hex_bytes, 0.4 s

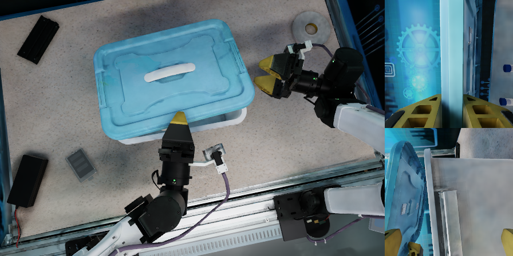R 180 609 237, -95 13 27, 12 99 -7, 85. L -23 497 97, 8 -8 99, -1 100 8, 13. Camera 761, 0 99 15, 100 0 0

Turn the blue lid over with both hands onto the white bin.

8027F280580681080511D80F80C8038018097FBFF1
